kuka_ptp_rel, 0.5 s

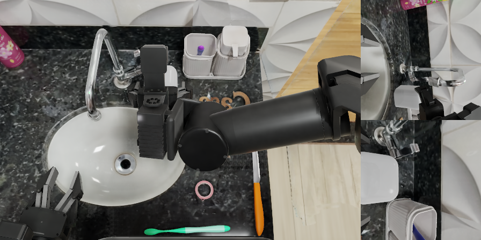R joints -83 -16 113 -108 -122 -19 -79, 470 49 94, 71 0 -71, 1 -100 1, 95. L joints 72 16 7 -150 10 2 3, 256 234 117, 95 -14 -27, -15 -99 -3, 41. Camera 157 2 757, 33 0 -94, 1 -100 0

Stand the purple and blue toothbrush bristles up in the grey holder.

R: PTP_REL {A1 -9.35, A2 -21.91, A3 9.87, A4 -26.60, A5 14.58, A6 -1.83, A7 4.88}
R: GRIP(95.7)
L: PTP_REL {A1 -8.41, A2 8.69, A3 -3.87, A4 -4.53, A5 4.97, A6 12.48, A7 -4.86}
L: GRIP(40.5)
